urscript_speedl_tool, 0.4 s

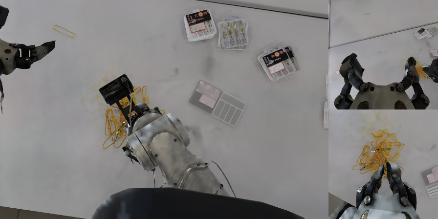R -63 988 169, -23 90 37, 84 -1 54, 7. L -286 799 314, 34 54 77, 92 -1 -39, 120. Camera 1028, 0 98 18, 100 0 0

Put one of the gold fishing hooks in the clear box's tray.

speedl(in_tool([-0.033, 0.079, -0.037, 0.33, -0.03, -0.70]), a=5) # right
rq_move(255) # right
speedl(in_tool([0.000, 0.000, 0.000, 0.00, 0.00, 0.00]), a=5) # left
rq_move(0) # left
